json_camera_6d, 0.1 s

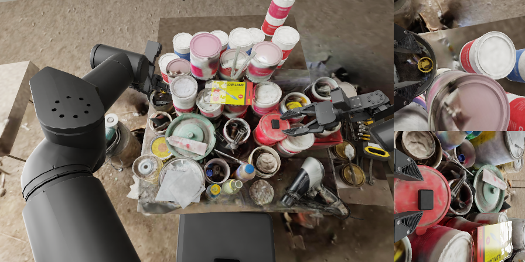R 320 -28 681, -71 21 67, 5 -94 35, 49. L -155 -186 805, 11 -4 99, 96 26 -9, 46. Camera 845, 1 -35 -94
{"right": {"position": [0.320, -0.028, 0.681], "rotation": [-0.698, -0.282, -0.658, 0.050, -0.936, 0.349], "gripper": 0.049}, "left": {"position": [-0.155, -0.186, 0.805], "rotation": [0.250, -0.966, -0.065, 0.962, 0.256, -0.092], "gripper": 0.046}}

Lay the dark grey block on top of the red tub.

{"right": {"position": [0.332, -0.035, 0.661], "rotation": [-0.698, -0.282, -0.658, 0.051, -0.936, 0.348], "gripper": 0.050}, "left": {"position": [-0.160, -0.186, 0.806], "rotation": [0.243, -0.968, -0.063, 0.965, 0.248, -0.081], "gripper": 0.045}}
